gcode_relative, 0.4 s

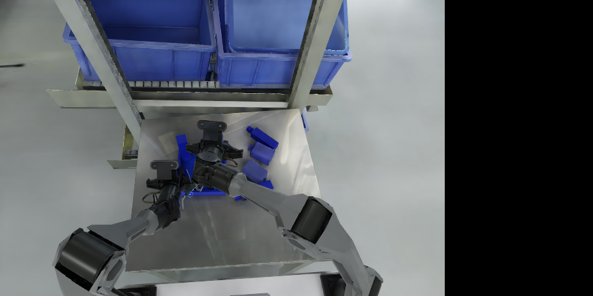R 429 34 106, 71 -14 -69, 21 98 1, 30. L 379 170 30, 81 -5 -59, 6 100 0, 6. Camera -7 32 849, 49 -1 -87, -6 -100 -2

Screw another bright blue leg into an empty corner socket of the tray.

T1 G91 G1 X2.3 Y0.0 Z6.7 A-0.2 B-1.0 C0.1 S61.6
T2 G91 G1 X0.0 Y0.0 Z0.0 A0.0 B0.0 C0.0 S0.0
